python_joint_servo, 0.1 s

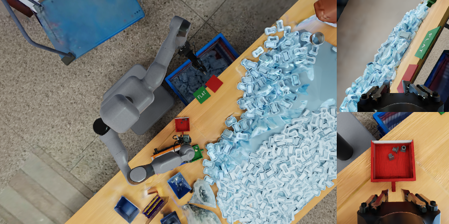R joints -137 -80 91 83 38 -7 -62, 409 92 51, -20 17 -97, 64 77 0, 26. L joints -29 21 146 -93 21 -30 -86, 191 520 42, 100 -3 0, -2 -50 -87, 25. Camera 153 167 2011, 3 -2 -100, 69 72 1
right.servo_j([-2.386, -1.405, 1.588, 1.447, 0.665, -0.128, -1.084])
right.gripper.move(0.026)
left.servo_j([-0.508, 0.359, 2.552, -1.623, 0.361, -0.517, -1.501])
left.gripper.move(0.025)

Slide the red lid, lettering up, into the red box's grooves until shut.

right.servo_j([-2.452, -1.405, 1.614, 1.444, 0.608, -0.155, -1.080])
left.gripper.move(0.026)
